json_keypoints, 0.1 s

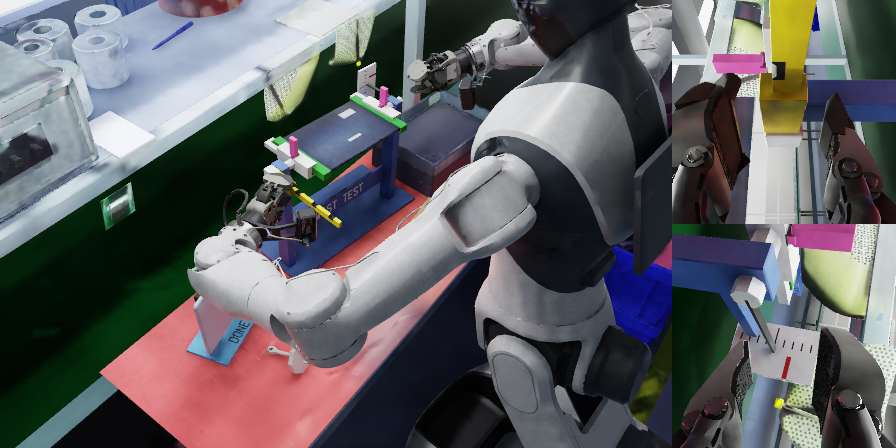R 460 -198 334, 45 86 -25, 11 23 97, 36. L 433 253 298, 31 -95 -2, -1 1 -100, 44. Camera -311 890 1140, 49 -52 -69, -73 -69 0
{"right": {"points": [406.2, -301.0, 364.4, 456.6, -204.4, 306.8, 462.9, -191.7, 361.1]}, "left": {"points": [396.2, 367.4, 300.2, 432.7, 253.6, 266.5, 433.6, 252.8, 330.0]}}

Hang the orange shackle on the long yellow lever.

{"right": {"points": [406.1, -300.7, 364.1, 456.7, -204.2, 306.5, 463.0, -191.4, 361.0]}, "left": {"points": [394.7, 383.7, 303.8, 430.9, 270.4, 268.2, 432.5, 268.8, 331.8]}}
